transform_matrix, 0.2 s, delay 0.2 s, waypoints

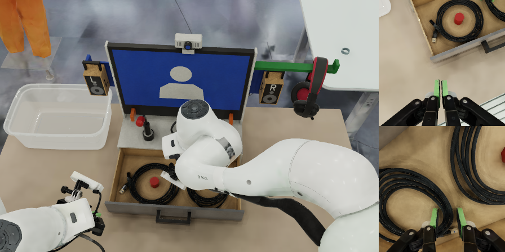R 534 -49 26, 0 1 -100, 52 85 1, 29. L 340 205 140, 46 -18 -87, -38 -93 -1, 2. Camera 24 -54 1009, 58 2 -82, 3 -100 0
right matrix: -0.852 0.524 0.000 0.534 0.524 0.852 0.006 -0.049 0.003 0.005 -1.000 0.026; gripper: 0.029
left matrix: 0.802 -0.376 0.464 0.340 -0.330 -0.926 -0.182 0.205 0.498 -0.007 -0.867 0.140; gripper: 0.002

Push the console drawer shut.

right matrix: -0.853 0.522 0.002 0.534 0.522 0.853 0.007 -0.049 0.002 0.007 -1.000 0.052
left matrix: 0.802 -0.376 0.464 0.339 -0.330 -0.926 -0.180 0.202 0.498 -0.009 -0.867 0.139; gripper: 0.001
